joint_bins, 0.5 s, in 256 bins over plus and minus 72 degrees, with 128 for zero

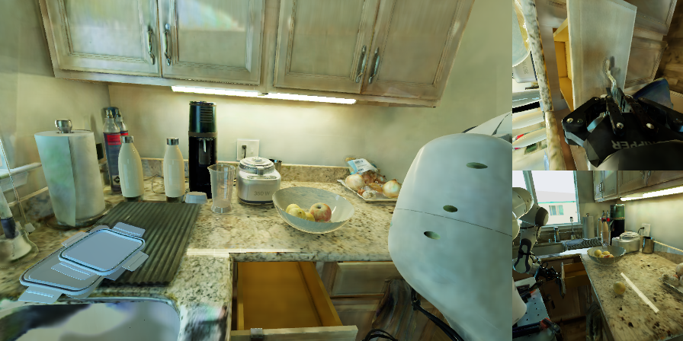R joints 52 71 26 -97 -99 97 71, 310 462 -126, 82 -26 -50, -49 13 -86, 12. Camera 90 690 427, 87 -39 -31, -39 -92 7

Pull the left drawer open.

131 129 129 129 130 126 128 0
